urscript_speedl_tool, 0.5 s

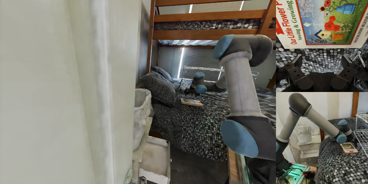R 585 399 1028, 13 88 46, -96 -1 29, 85. Camera 456, 1 34 94, 100 -4 0

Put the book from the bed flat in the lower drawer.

speedl(in_tool([0.000, 0.003, 0.044, 0.02, -0.02, 0.01]), a=5)
rq_move(0)
